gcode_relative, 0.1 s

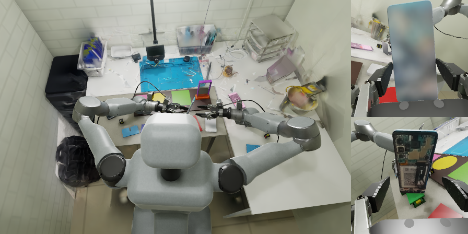R 432 -126 152, 13 98 -13, 88 -18 -45, 87. L 430 -69 131, -19 -98 1, -87 17 45, 70. Camera -187 -14 1140, 50 1 -87, 4 -100 1

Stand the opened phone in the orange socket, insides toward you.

T1 G91 G1 X0.0 Y0.0 Z0.0 A0.0 B0.0 C0.0 S86.1
T2 G91 G1 X0.0 Y0.0 Z0.0 A0.0 B0.0 C0.0 S28.9
